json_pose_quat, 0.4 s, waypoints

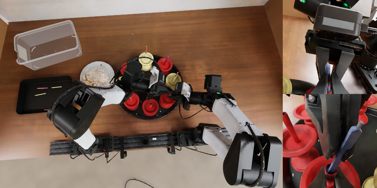R 190 -128 107, 28 86 -43, 95 -32 -2, 10. L 200 -116 156, -26 -96 -15, -95 22 22, 3. Camera -8 11 812, 29 -1 -96, -7 -100 -1
{"right": {"position": [0.190, -0.128, 0.107], "rotation": [0.319, -0.690, -0.489, -0.427], "gripper": 0.010}, "left": {"position": [0.200, -0.116, 0.156], "rotation": [0.561, 0.525, -0.545, 0.336], "gripper": 0.003}}

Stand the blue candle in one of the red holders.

{"right": {"rotation": [0.318, -0.690, -0.490, -0.427], "gripper": 0.005}, "left": {"position": [0.194, -0.115, 0.147], "rotation": [0.530, 0.472, -0.598, 0.373], "gripper": 0.000}}
